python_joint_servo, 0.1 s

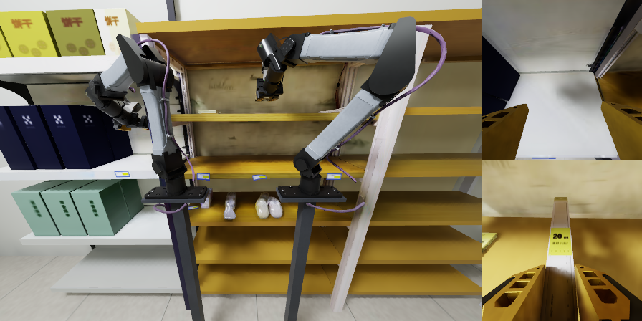R joints 46 55 68 -46 36 22, 256 -105 332, 90 9 -43, 8 -100 -2, 34. L joints 64 90 73 -40 48 48, 272 510 209, 83 0 -56, 1 -100 1, 93. Camera -445 -4 264, 95 2 -31, 1 -100 -2
right.servo_j([0.801, 0.957, 1.191, -0.798, 0.621, 0.379])
right.gripper.move(0.034)
left.servo_j([1.120, 1.565, 1.268, -0.698, 0.843, 0.839])
left.gripper.move(0.093)

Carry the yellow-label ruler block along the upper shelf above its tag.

right.servo_j([0.930, 1.047, 1.216, -0.890, 0.798, 0.550])
right.gripper.move(0.000)
